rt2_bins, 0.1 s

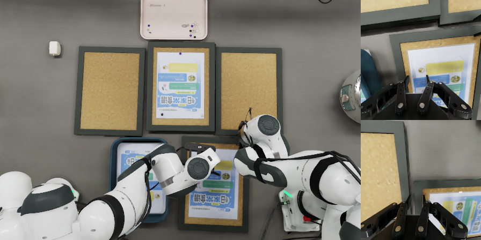R 234 -262 30, -11 6 -99, -99 4 11, 38. L 114 -73 36, -7 -4 -100, -13 -99 5, 55. Camera 209 -1 1267, 9 0 -100, 0 -100 0

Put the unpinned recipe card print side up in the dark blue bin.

0 128 127 127 128 128 128 147 128 128 127 128 128 128 98
